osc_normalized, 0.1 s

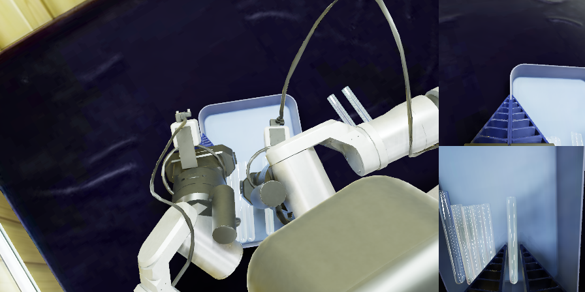R 224 -103 27, 17 0 -99, -51 -86 -9, 22. L 379 -54 39, 64 -40 -66, -40 -90 16, 2. Camera 143 60 1120, 18 -12 -98, -54 -84 0

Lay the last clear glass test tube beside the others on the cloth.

[0.001, 0.001, -0.016, 0.000, 0.000, 0.000, 0.55, 0.000, 0.000, 0.000, 0.000, 0.000, 0.000, 1.00]
